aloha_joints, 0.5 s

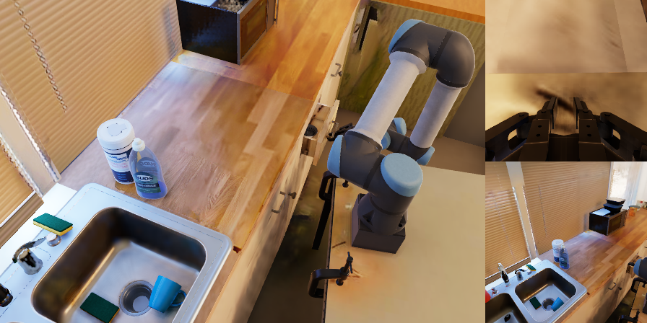R joints -295 -31 124 -165 -34 69, 142 -500 68, 83 -19 -53, 23 97 0, 21. Camera 303 741 1268, 13 -64 -75, -98 -19 0
[-5.144, -0.537, 2.167, -2.885, -0.593, 1.201, 0.25]

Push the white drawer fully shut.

[-5.071, -0.508, 2.150, -3.000, -0.572, 1.325, 0.25]
